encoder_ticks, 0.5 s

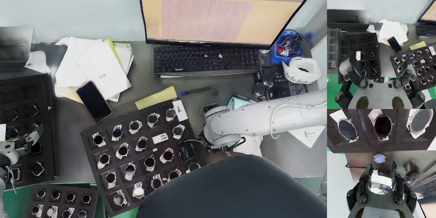R joints 7 -42 -33 -118 -25 -10 63, 289 -181 55, 0 0 -100, 100 -3 0, 52. L joints 79 -54 -111 -124 38 -6 -75, 463 346 323, 79 -22 -57, -26 -96 0, 121. Camera 188 28 1002, 27 -10 -96, -33 -94 0
2129,1566,1676,707,1763,1935,2760,52,2944,1434,784,636,2479,1981,1189,121

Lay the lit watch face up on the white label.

2118,1585,1659,707,1735,1931,2741,52,2944,1434,784,636,2479,1981,1189,121
